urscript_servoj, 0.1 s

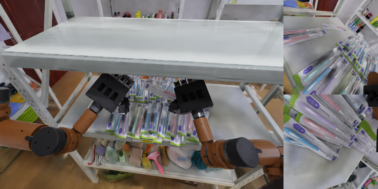R joints 116 -87 28 108 94 85 45, 585 -256 128, 50 -19 -84, -69 50 -53, 0, tips -99 -83 139, -95 -107 134, -45 -73 87, -37 -90 43, -18 -109 36. L joints -144 -74 -10 101 65 -64 106, 602 25 165, 58 -15 -80, 80 -7 60, 46, tips -98 75 148, -99 121 153, -76 139 149, -36 90 43, -18 109 35. Torso joints 613. Base. Head -6 42. Camera 94 -6 605, 74 -7 -67, -10 -99 -1
servoj([2.0317, -1.5165, 0.4841, 1.8805, 1.6481, 1.4902, 0.7905]) # right
rq_move(255) # right
set_thumb([-0.099, -0.083, 0.139]) # right
set_index([-0.095, -0.107, 0.134]) # right
set_middle([-0.045, -0.073, 0.087]) # right
set_ring([-0.037, -0.090, 0.043]) # right
set_little([-0.018, -0.109, 0.036]) # right
servoj([-2.5111, -1.2964, -0.1745, 1.7641, 1.1398, -1.1150, 1.8568]) # left
rq_move(178) # left
set_thumb([-0.098, 0.075, 0.148]) # left
set_index([-0.099, 0.121, 0.153]) # left
set_middle([-0.076, 0.139, 0.149]) # left
set_ring([-0.036, 0.090, 0.043]) # left
set_little([-0.018, 0.109, 0.035]) # left
set_torso([0.613])
set_base([0.000, 0.000, 0.0000])
set_head([-0.1040, 0.7305])

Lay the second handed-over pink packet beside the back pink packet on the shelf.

servoj([2.0090, -1.4771, 0.4745, 1.9047, 1.6573, 1.3176, 0.8237]) # right
servoj([-2.5359, -1.3123, -0.1334, 1.7256, 1.2382, -1.0295, 1.7720]) # left
rq_move(180) # left
set_base([0.000, 0.000, 0.0004])
set_head([-0.1029, 0.7289])
